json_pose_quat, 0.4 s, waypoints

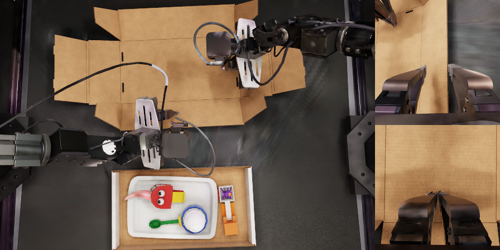R 214 -88 23, 0 43 -90, 100 6 3, 0. L 77 33 40, 35 -53 -77, -92 -5 -38, 33. Camera -10 5 717, 12 0 -99, 0 -100 0
{"right": {"position": [0.214, -0.088, 0.023], "rotation": [0.151, -0.667, -0.711, -0.161], "gripper": 0.000}, "left": {"position": [0.077, 0.033, 0.040], "rotation": [0.057, 0.643, -0.688, 0.332], "gripper": 0.033}}

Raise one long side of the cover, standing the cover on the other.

{"right": {"position": [0.209, -0.094, 0.012], "rotation": [0.148, -0.671, -0.712, -0.146]}, "left": {"position": [0.088, 0.038, 0.051], "rotation": [0.037, 0.637, -0.689, 0.344], "gripper": 0.023}}
